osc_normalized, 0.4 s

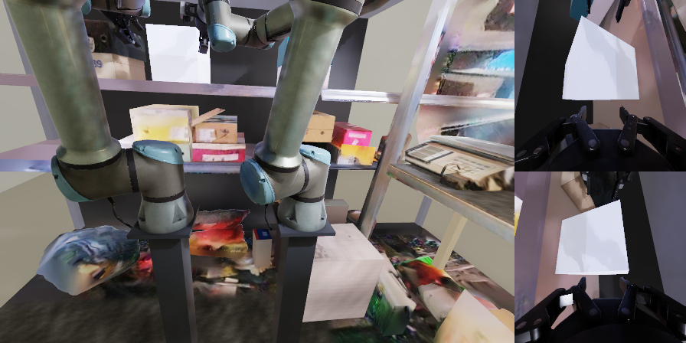R 433 144 158, 90 28 -33, 35 -2 94, 72. L 449 389 160, 81 -29 -51, -53 3 -85, 72. Camera -565 -1 -2, 93 -10 -36, -8 -100 5

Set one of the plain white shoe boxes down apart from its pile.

[0.114, 0.003, 0.000, 0.000, 0.000, 0.000, -0.65, 0.148, -0.018, 0.000, 0.000, 0.000, 0.000, -0.65]
